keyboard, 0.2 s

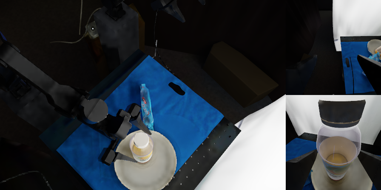R -6 697 142, 81 41 -41, -45 -1 -89, 86. L 141 532 500, 56 62 -55, -70 0 -72, 86. Camera 817, 0 92 40, 100 0 0

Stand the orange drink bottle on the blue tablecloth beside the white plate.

R> d3 f2 s2
